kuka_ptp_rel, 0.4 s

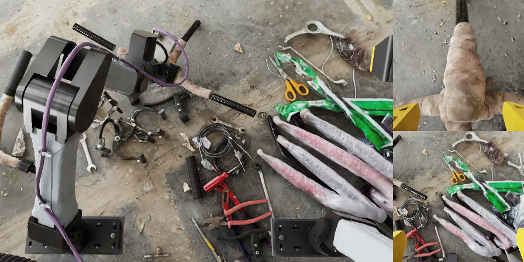R joints -14 77 98 -83 -6 -12, 273 -318 512, 48 0 -88, -1 -100 0, 93. L joints -18 137 66 21 3 11, 473 106 105, 59 -25 -77, -47 -88 -8, 69. Camera 54 5 921, 25 0 -97, 1 -100 0

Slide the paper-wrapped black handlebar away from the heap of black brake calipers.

L: PTP_REL {A1 -0.41, A2 8.05, A3 8.15, A4 -0.04, A5 -0.26, A6 -0.29}
L: GRIP(68.0)
